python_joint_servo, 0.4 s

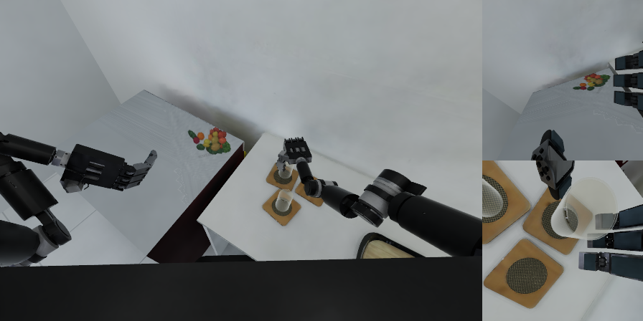R joints 140 -83 -132 13 55 -33 -14, 652 -241 112, -21 -1 -98, -77 62 16, 35, tips -109 -56 137, -120 -124 123, -89 -136 129, -53 -136 120. L joints -91 -61 -151 111 -79 -139 -36, 475 427 425, 90 31 -32, 29 -95 -9, 114, tips -112 41 144, -161 174 130, -136 197 129, -110 216 121. Torso joints 209. Base. Camera 43 -2 1002, 59 -1 -81, -2 -100 0
right.servo_j([2.440, -1.449, -2.305, 0.218, 0.964, -0.582, -0.243])
right.gripper.move(0.035)
right.move_thumb(-0.109, -0.056, 0.137)
right.move_index(-0.120, -0.124, 0.123)
right.move_middle(-0.089, -0.136, 0.129)
right.move_ring(-0.053, -0.136, 0.120)
left.servo_j([-1.593, -1.063, -2.640, 1.932, -1.385, -2.429, -0.622])
left.gripper.move(0.114)
left.move_thumb(-0.112, 0.041, 0.144)
left.move_index(-0.161, 0.174, 0.130)
left.move_middle(-0.136, 0.197, 0.129)
left.move_ring(-0.110, 0.216, 0.121)
torso.move(0.209)
base.move(0.000, 0.000, 0.000)

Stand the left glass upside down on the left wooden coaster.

right.gripper.move(0.033)
right.move_index(-0.120, -0.124, 0.124)
right.move_ring(-0.052, -0.136, 0.120)
left.servo_j([-1.625, -1.058, -2.644, 1.944, -1.399, -2.458, -0.659])
torso.move(0.199)
